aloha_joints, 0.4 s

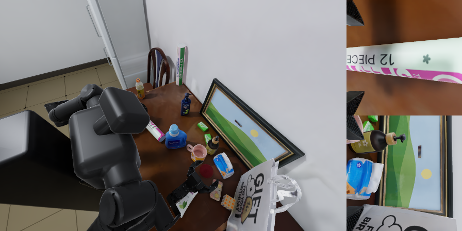R joints 47 -8 -6 -147 -10 22 2, 373 -232 190, 95 12 -28, 12 -99 -1, 108. L joints 61 22 41 -138 161 4 68, 175 342 87, 33 -37 -87, 94 24 26, 107. Camera 89 -313 949, 29 53 -80, 88 -47 0
[1.060, 0.382, 0.711, -2.406, 2.811, 0.073, 1.191, 0.99, 0.822, -0.142, -0.097, -2.572, -0.176, 0.384, 0.041, 1.00]

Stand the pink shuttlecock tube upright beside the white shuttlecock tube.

[0.962, 0.423, 0.530, -2.317, 2.695, 0.034, 1.116, 0.99, 0.822, -0.142, -0.097, -2.572, -0.176, 0.384, 0.041, 1.00]
